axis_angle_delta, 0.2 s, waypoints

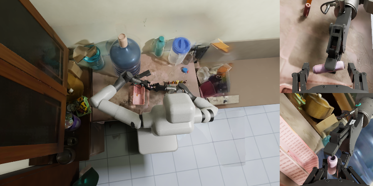R 331 75 151, 18 98 4, 52 -13 85, 15. L 337 81 156, -11 -75 -65, -93 -14 33, 71. Camera -104 215 1419, 29 -3 -96, -8 -100 0

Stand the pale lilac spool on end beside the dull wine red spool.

right position: 0.0 0.0 0.0; rotation: 0.75 -0.51 -0.42 0.1; gripper: 0.5
left position: 0.3 2.9 3.0; rotation: -0.06 0.69 -0.72 0.2; gripper: 7.2
